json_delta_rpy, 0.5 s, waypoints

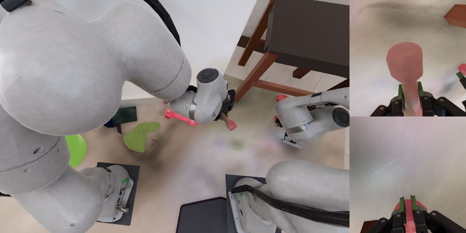R 369 -547 31, 25 -7 -97, 23 97 -1, 14. L 351 -196 139, -2 -40 -92, 59 -74 32, 27. Camera 63 7 824, 36 6 -93, 9 -100 -3

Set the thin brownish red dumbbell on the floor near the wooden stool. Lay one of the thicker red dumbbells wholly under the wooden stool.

{"right": {"position": {"x": 45.8, "y": -9.5, "z": -3.7}, "rotation": {"roll": -0.7, "pitch": -4.3, "yaw": 0.0}}, "left": {"position": {"x": -5.1, "y": -69.1, "z": -37.6}, "rotation": {"roll": -0.4, "pitch": -3.0, "yaw": 4.5}, "grip": 0.00}}
